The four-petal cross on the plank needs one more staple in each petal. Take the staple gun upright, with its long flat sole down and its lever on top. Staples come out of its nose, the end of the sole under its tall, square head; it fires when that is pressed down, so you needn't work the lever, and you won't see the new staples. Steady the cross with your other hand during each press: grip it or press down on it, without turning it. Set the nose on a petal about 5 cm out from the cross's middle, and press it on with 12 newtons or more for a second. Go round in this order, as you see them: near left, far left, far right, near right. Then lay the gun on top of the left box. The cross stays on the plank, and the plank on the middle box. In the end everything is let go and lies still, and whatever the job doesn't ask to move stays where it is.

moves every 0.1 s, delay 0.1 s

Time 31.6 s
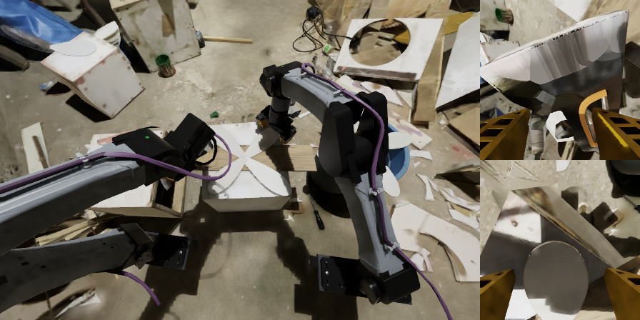C566 R522646338499600494568497427086 L439619305466585540555553435059

R517445494 L460522485470484456490
R531441487 L464518489473482453490
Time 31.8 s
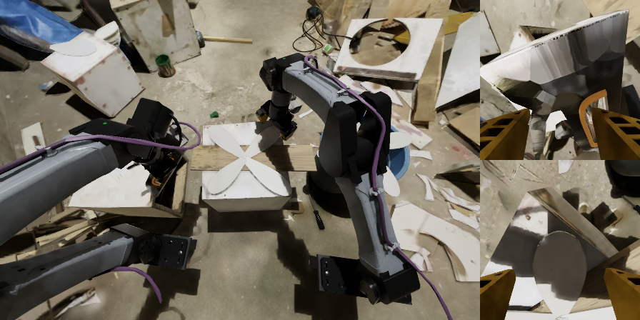C566 R522641338498600495568497427086 L428622302471592525569538439059

R542437485 L464515497476478451490
R541450485 L465519504480477453490
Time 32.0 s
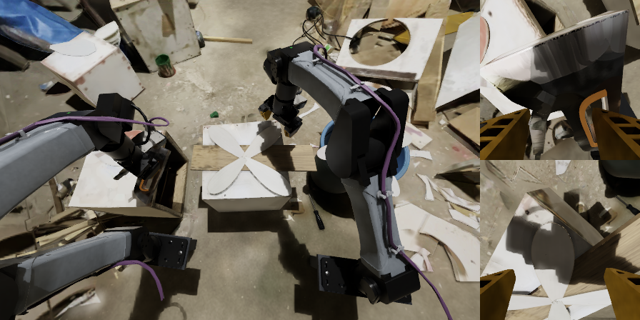C566 R527630337498600496568499426086 L412625301487599504587513453059

R532466486 L467522508485476457490
R516486489498497499500 L487529507492484465490
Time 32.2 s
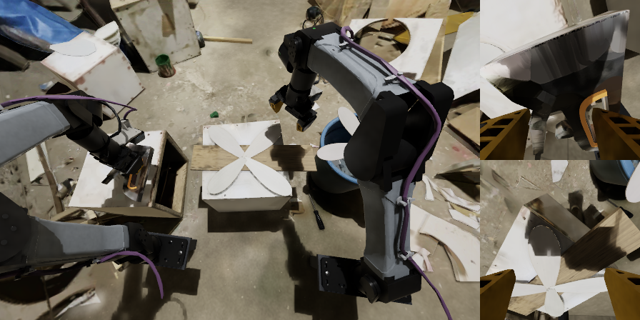C566 R534622336497600498566501425086 L399629302500600493595498468059

R507498490497496499500 L505533506497491472490
R502502492497497499500 L523525502501497477490
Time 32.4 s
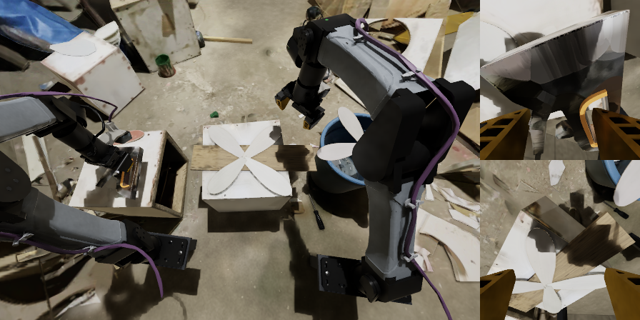C566 R535621335497600497566500425086 L393634302505599489597492476059

R501500494498497499500 L529518506504499479490
R501500495 L529516507505499481490
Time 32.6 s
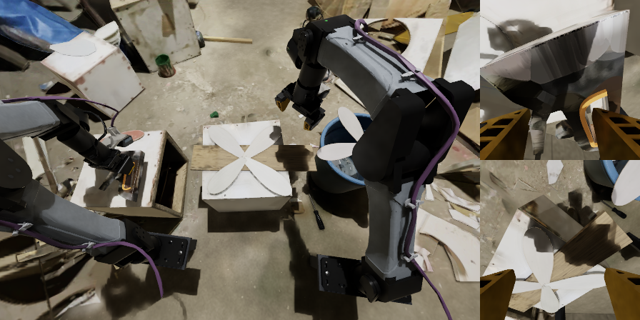C566 R536621334498600496567499426086 L393637302508599486597489477059

R501500496 L529519505505499482490
R501500497 L531523502503499481490
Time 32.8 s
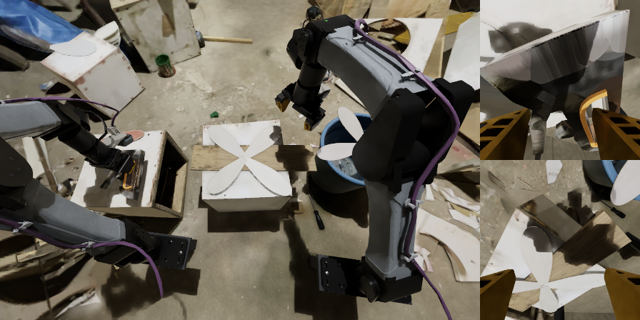C566 R536621334498600495567498426086 L392638303508599488597489476059

R500499498 L532523499502499481490
R500498499 L532521499502499481490
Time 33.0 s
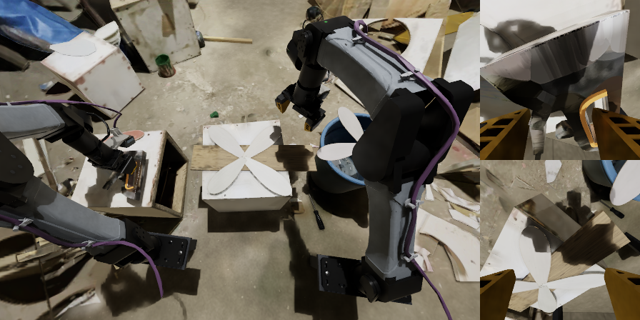C566 R536622334498600495568497427086 L392641303508599488597489476059

R500498499 L532519499503499481490
R500498500 L532518499503499481490
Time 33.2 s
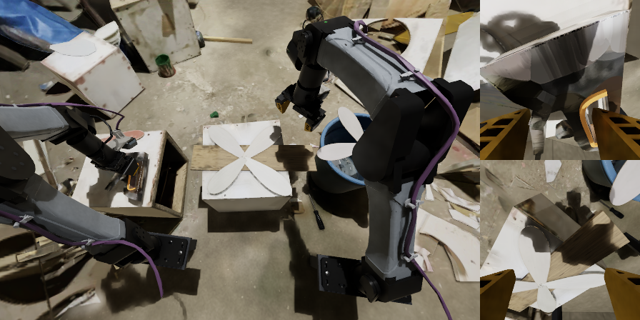C566 R536622333498600494568497427086 L392644303508599488597489476059

R500497500 L533517499503499481490
R500497501 L533516499502499481490
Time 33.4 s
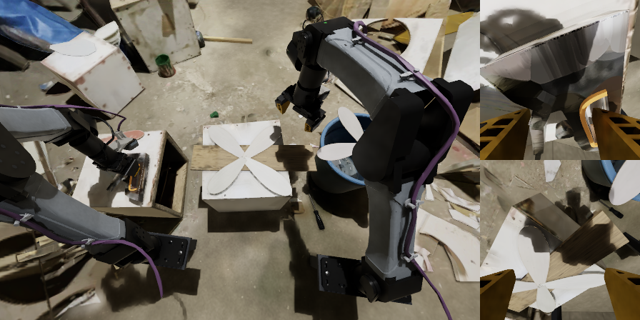C566 R536622333498600494568497427086 L392645303508599488597489476059

R500497501 L533515498502499481490
R500498501 L533515497502498481490
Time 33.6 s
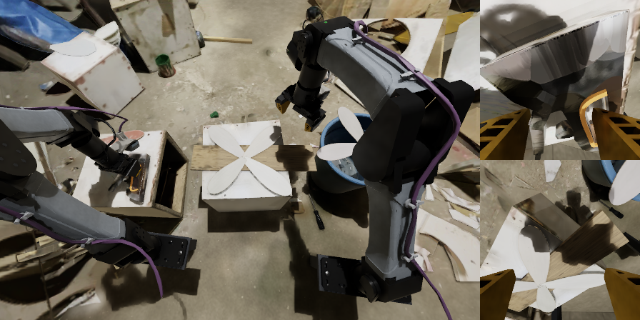C566 R536622333498600494568497427086 L392647303508599488597489476059

L533514496501498480490
L533511496501498480490
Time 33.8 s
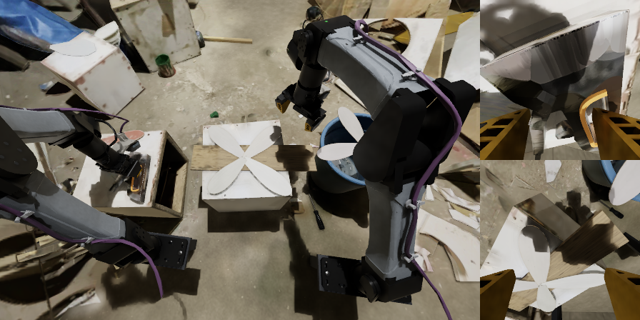C566 R536621333498600495568497427086 L392648303508599488597489476059

L533509497502498480490
L533507497502499481490
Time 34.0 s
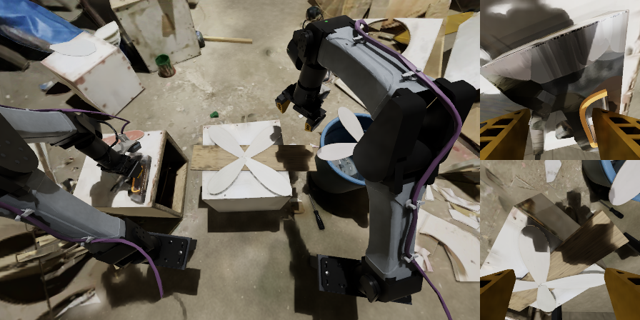C566 R536621333498600495568497427086 L393649303509599487596488476059

L533507497502499481490
L533507497502499481490
L533507497502499481490
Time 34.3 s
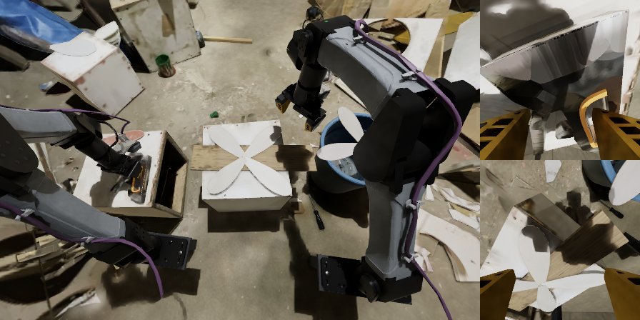C566 R536621333498600495568497427086 L393649303509599487596488476059

L532506498502498481490
L530505499502498483490
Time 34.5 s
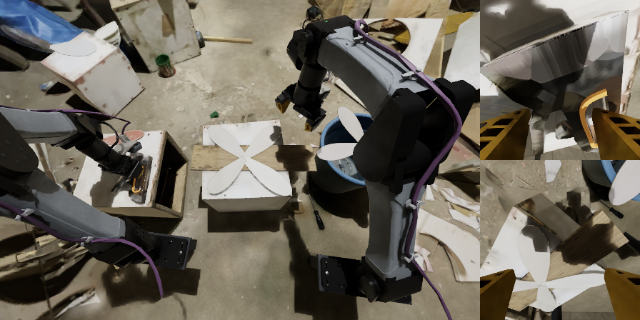C566 R536621333498600495568497427086 L393649302510599487596487476059

L528505499502497484490
L527504498502497484490
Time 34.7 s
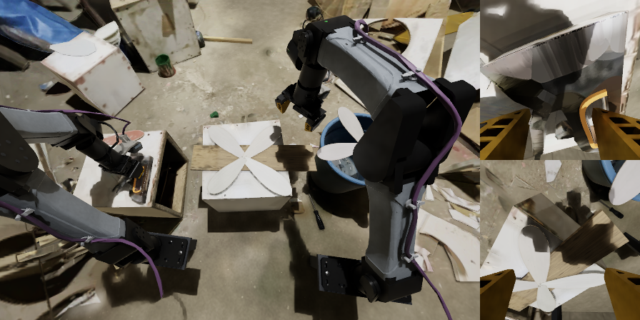C566 R536621333498600495569497427086 L394650302512599488596485475059

L525504498501497486490
L522502499501498487490
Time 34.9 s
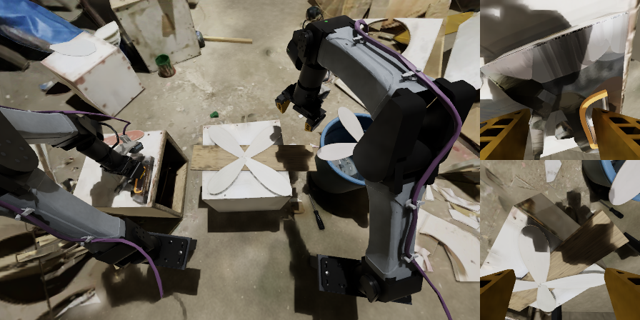C566 R536621333498600495569497427086 L395650302514598488596483476059

L521502499501498488490
L520502499501497488490
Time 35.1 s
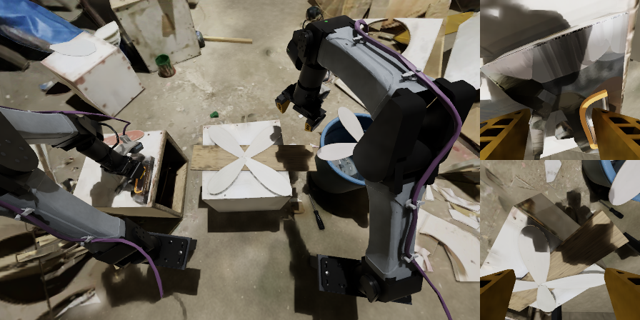C566 R536621333498600495569497427086 L395650302515598488596483476059

L520500500501498488490
L520499500501498488490
L521498500501498488514
L521497499501498488500
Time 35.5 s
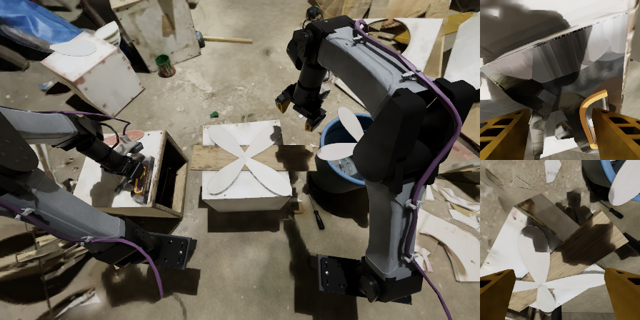C566 R536621333498600495569497427086 L395650302515598488596483476059

L521496498500498488508
L519494497500498489500
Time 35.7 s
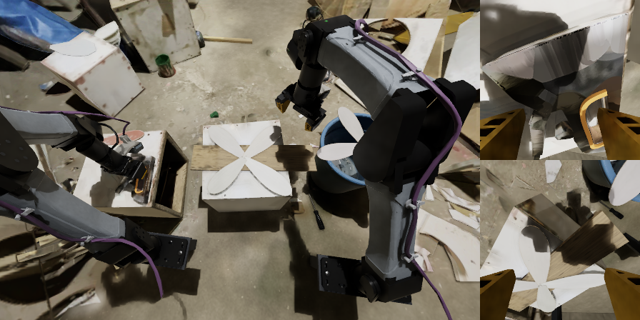C566 R536621333498600495569498427086 L396650302516598489595481476070

L519488495498498489500
L518481494497498489500
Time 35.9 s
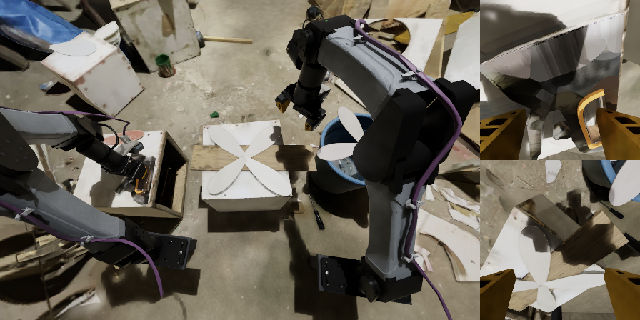C566 R536621333498600495569498427086 L397650302518598488595479477068

L518465493496498489500
L516450493496498489500
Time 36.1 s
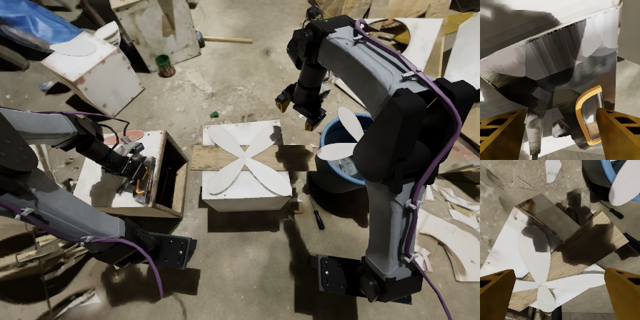C566 R536621334498600495569498427086 L398649300521597486595477477068

L513431499499498492500
L511416503503498495500
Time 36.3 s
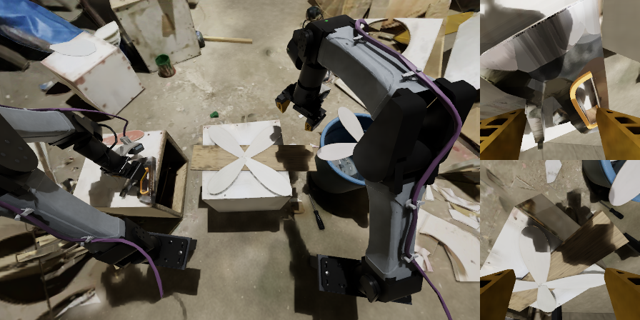C566 R536621334498600495569498427086 L400643298525595480593471479068

L506422510507499498500
L500437516511499501500
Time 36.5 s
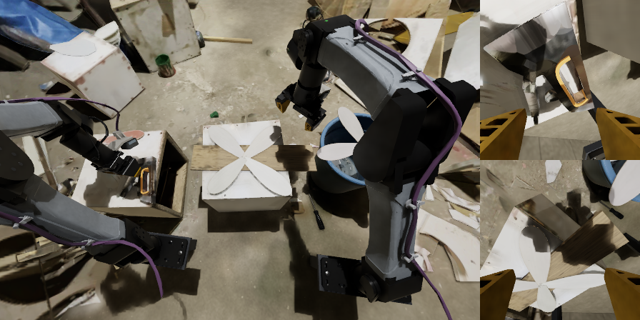C566 R536621334498600495569498427086 L400634299526595481593470479068

L500460514509499501500
L502475511507499500500
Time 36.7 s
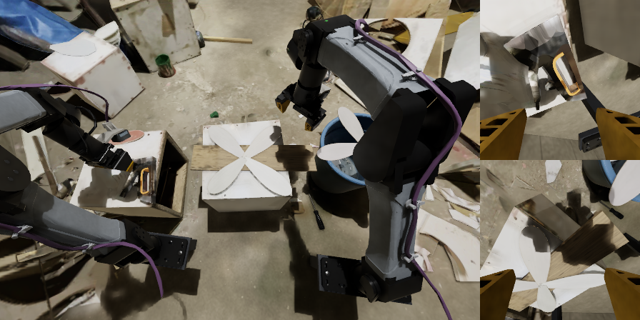C566 R536621334498600495569498427086 L400627300525595484593472479068

L502481510507499500500
L500482512508499501500
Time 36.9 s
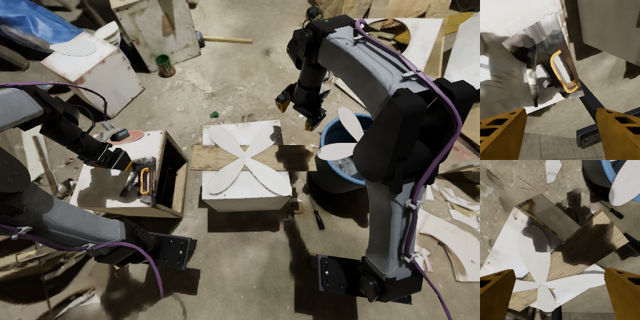C566 R536621334498600495569498427086 L400626299526595483593471479068

L499482514508499501500
L499482514509499501500
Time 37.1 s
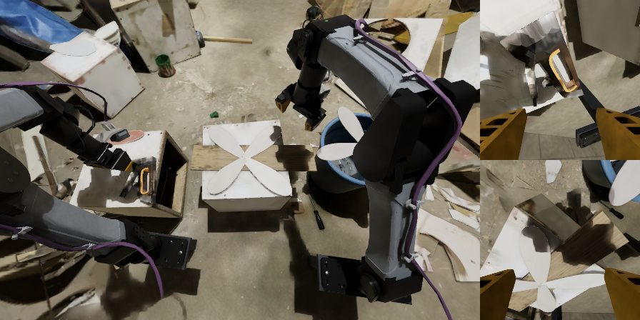C566 R536621334498600495569498427086 L400626299526595482593470479068

L499484513508499501500
L500489508506499501500
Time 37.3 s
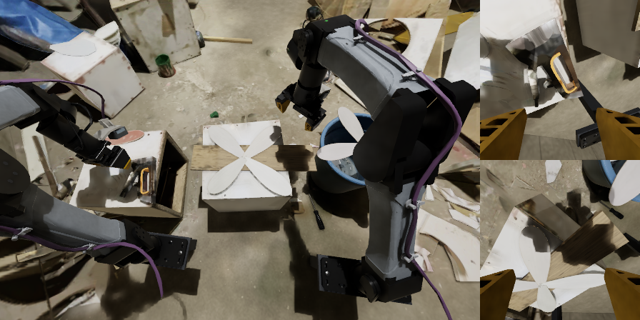C566 R536621334498600495569498427086 L400623301526596487593472478068

L500495504
hold
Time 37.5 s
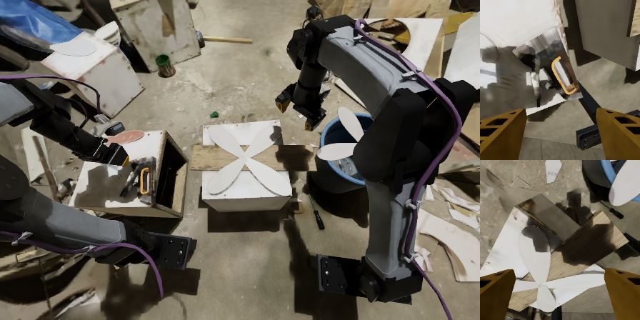C566 R536621334498600495569498427086 L400621302525596489594473478068

hold
hold
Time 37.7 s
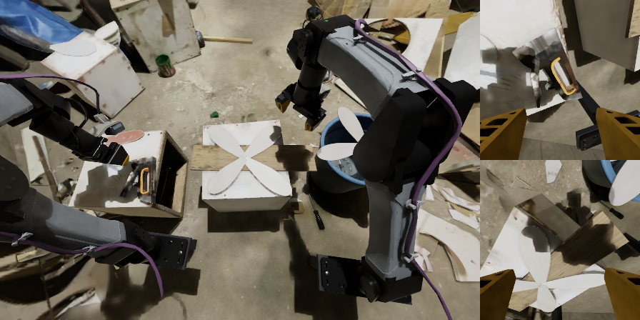C566 R536621334498600495569498427086 L400621302526596490594473478068

hold
hold
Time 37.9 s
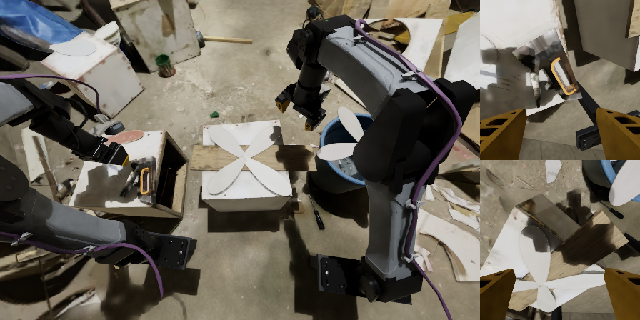C566 R536621334498600495569498427086 L400621302526596490594473478068

hold
hold
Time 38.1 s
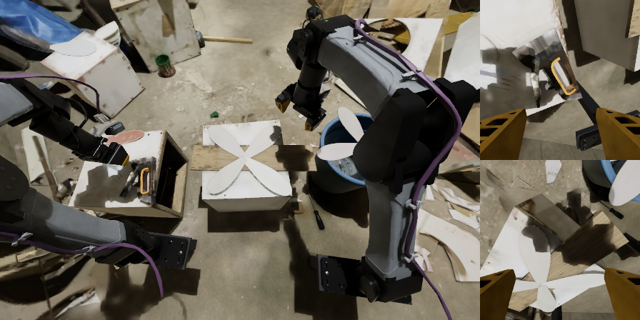C566 R536621334498600495569498427086 L400621302526596490594473478068

hold
hold
